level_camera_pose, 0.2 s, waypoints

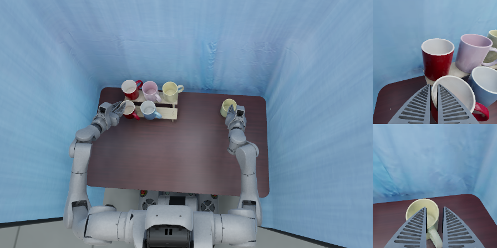R 280 1285 510, 15 64 76, 98 -1 -19, 34. L -335 1261 517, 30 60 74, 93 0 -37, 13. Camera 1412, 1 95 31, 100 -1 0
R570821377515564576598499481034 L416815379530560574593500463013

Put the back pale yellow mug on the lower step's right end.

R571821378516564576598499480036 L416815379529560575593500464000
